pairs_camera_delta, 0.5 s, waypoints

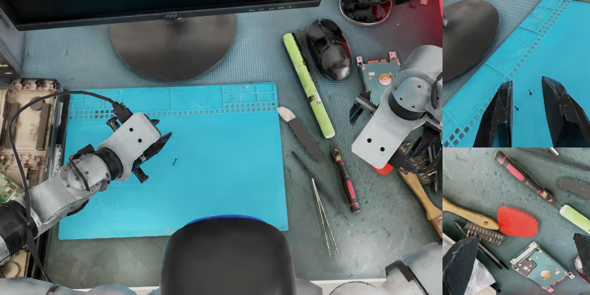R 233 -14 777, -4 41 91, -79 -58 22, 81. L -98 -28 849, 59 -45 67, 64 77 -5, 22. Camera 851, 0 -33 -94

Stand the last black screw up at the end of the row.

R: position x=+0 y=+0 z=+0 rotation rx=+0.0 ry=+0.1 rz=+0.0 grip=+1 | L: position x=+7 y=+60 z=-2 rotation rx=-6.7 ry=+2.4 rz=-23.4 grip=+1
